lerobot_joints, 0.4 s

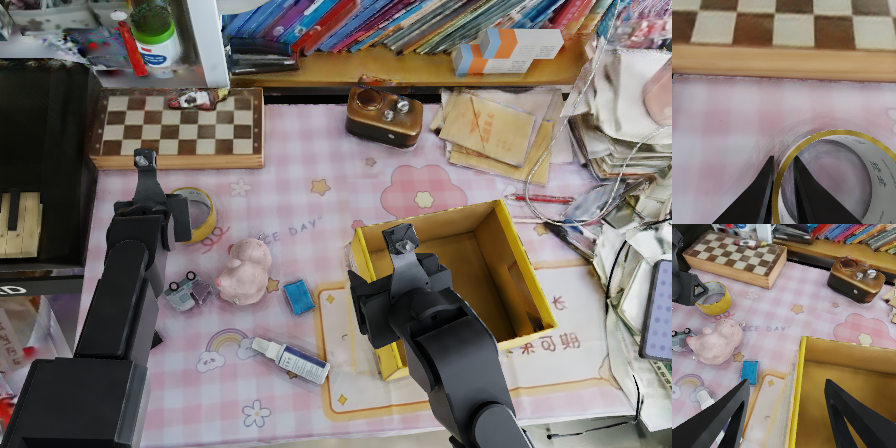R joints -26 14 28 -102 -20 -12 67, 521 -101 200, 74 25 -62, 33 -94 1, 59. L joints 53 0 -9 21 9 5 -33, 702 199 30, 65 4 -76, 4 -100 -2, 14. Camera 319 10 772, 42 -10 -90, -7 -99 8
{"right_j1.pos": -26.5, "right_j2.pos": 14.4, "right_j3.pos": 27.5, "right_j4.pos": -102.0, "right_j5.pos": -19.6, "right_j6.pos": -12.1, "right_j7.pos": 66.9, "right_grip.pos": 59, "left_j1.pos": 52.8, "left_j2.pos": -0.4, "left_j3.pos": -9.0, "left_j4.pos": 20.6, "left_j5.pos": 8.5, "left_j6.pos": 5.3, "left_j7.pos": -32.5, "left_grip.pos": 14}

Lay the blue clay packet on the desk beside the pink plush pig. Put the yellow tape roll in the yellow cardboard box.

{"right_j1.pos": -26.5, "right_j2.pos": 14.4, "right_j3.pos": 27.5, "right_j4.pos": -102.0, "right_j5.pos": -19.6, "right_j6.pos": -12.1, "right_j7.pos": 66.9, "right_grip.pos": 60, "left_j1.pos": 49.7, "left_j2.pos": -1.4, "left_j3.pos": -9.3, "left_j4.pos": 35.5, "left_j5.pos": 7.9, "left_j6.pos": 6.5, "left_j7.pos": -44.0, "left_grip.pos": 0}
